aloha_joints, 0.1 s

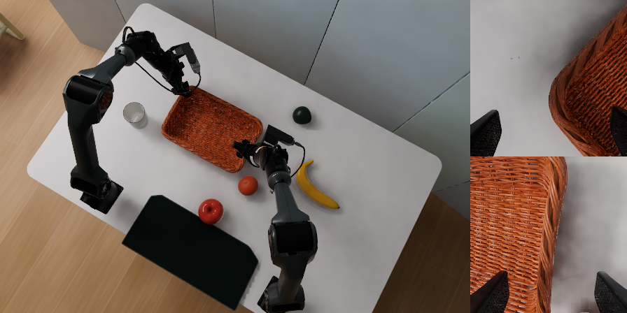R joints 37 114 -69 16 33 18, 321 -27 81, 14 35 -93, 13 -93 -33, 68. L joints 9 120 -82 -24 58 55, 409 271 86, 3 -41 -91, -59 -74 32, 81. Camera 34 -137 1391, 19 11 -98, 50 -86 0
[0.158, 2.094, -1.435, -0.418, 1.004, 0.952, 0.81, 0.649, 1.994, -1.200, 0.277, 0.585, 0.319, 0.68]

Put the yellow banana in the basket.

[0.208, 1.953, -1.278, -0.412, 0.981, 1.030, 1.00, 0.593, 1.929, -1.139, 0.251, 0.630, 0.114, 0.71]
